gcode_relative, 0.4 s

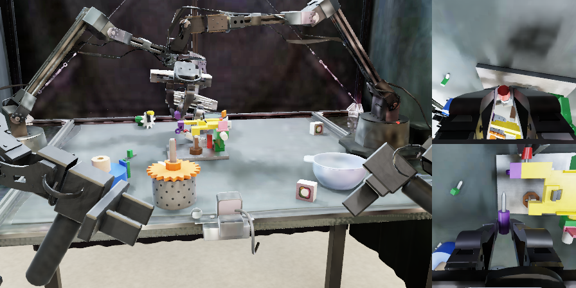R 24 77 131, -1 11 -99, 3 -99 -11, 14. L 129 51 47, -55 20 -81, 0 -97 -24, 13. Camera -1022 106 369, 95 -11 -30, -12 -99 0

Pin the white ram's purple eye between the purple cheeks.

T1 G91 G1 X0.0 Y0.0 Z0.0 A0.0 B0.0 C0.0 S0.0
T2 G91 G1 X-1.5 Y-2.0 Z3.9 A4.9 B-0.4 C1.2 S0.0
